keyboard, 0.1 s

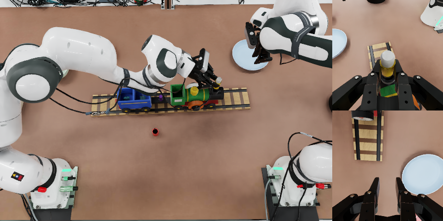R 373 792 542, 1 100 0, -11 0 99, 31. L 207 845 457, 81 57 -16, -20 0 -98, 26. Camera 1035, -1 93 36, 100 1 0

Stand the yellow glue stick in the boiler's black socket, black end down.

L> x26
